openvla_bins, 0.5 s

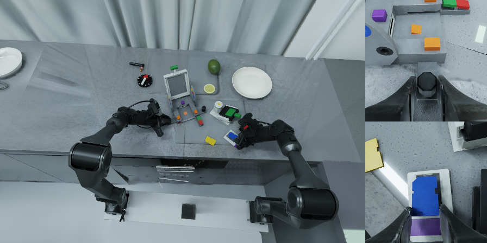R 239 72 910, -43 19 88, 71 -54 46, 27. L -68 -6 957, 71 5 71, 37 83 -43, 18. Camera 873, 1 -47 -88

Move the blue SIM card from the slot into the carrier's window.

128 135 136 128 128 128 0 128 128 128 128 128 128 0
